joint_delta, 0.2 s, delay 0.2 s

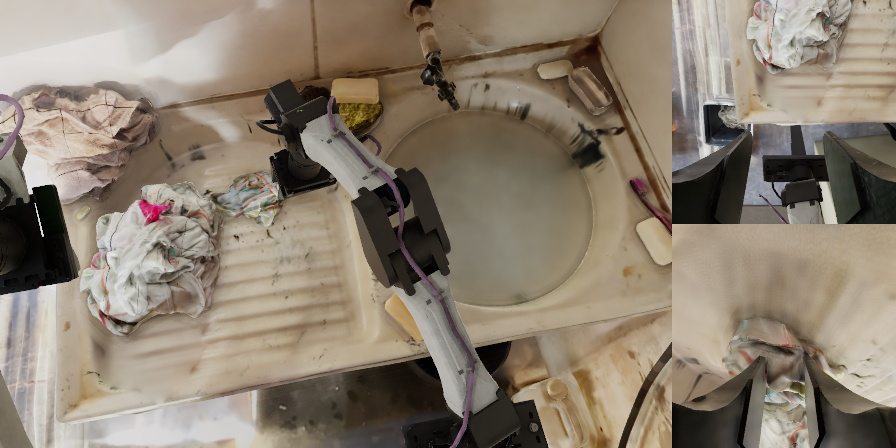R joints 20 148 124 -58 -4 101, 487 -7 -21, 11 12 -99, -98 -14 -13, 28. L joints 11 84 111 -88 6 10, 269 271 316, 49 -1 -87, -1 -100 1, 57. Camera -10 -13 946, 39 -7 -92, -19 -98 0

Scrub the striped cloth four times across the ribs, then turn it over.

R512378263557527499490 L500500500500500500501
